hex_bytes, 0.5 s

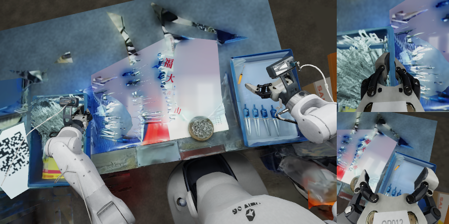R 268 660 204, -39 57 72, 89 2 46, 126. L -459 834 115, -9 73 68, 99 10 2, 4. Camera 896, -9 99 12, 100 9 0

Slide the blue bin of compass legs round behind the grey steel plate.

80080080080080080000087388D856807800805FFF
